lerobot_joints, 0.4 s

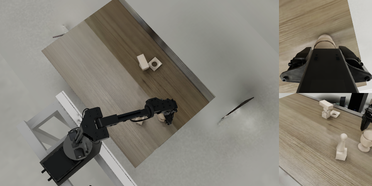R joints -22 18 5 1 67 0, 331 -129 72, 1 0 -100, -38 -93 -1, 50. Camera 95 -251 1396, 16 18 -97, 75 -66 0
{"j1.pos": -21.9, "j2.pos": 18.1, "j3.pos": 4.8, "j4.pos": 1.1, "j5.pos": 67.1, "j6.pos": -0.4, "grip.pos": 98}

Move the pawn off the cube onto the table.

{"j1.pos": -21.3, "j2.pos": 13.1, "j3.pos": 4.8, "j4.pos": 1.1, "j5.pos": 71.8, "j6.pos": -2.8, "grip.pos": 100}
